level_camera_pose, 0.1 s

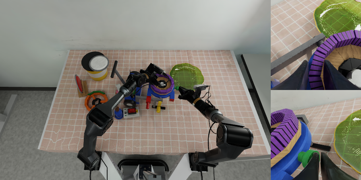R 266 817 440, -47 35 81, 87 35 35, 2. L 108 774 507, 54 66 53, 71 -2 -70, 20. Camera 947, -2 88 47, 100 2 0
R567704360453535581587535535002 L527693377554566553571498430020

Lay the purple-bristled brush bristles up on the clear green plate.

R567704360453535581587535535003 L525694376547565559580497440000
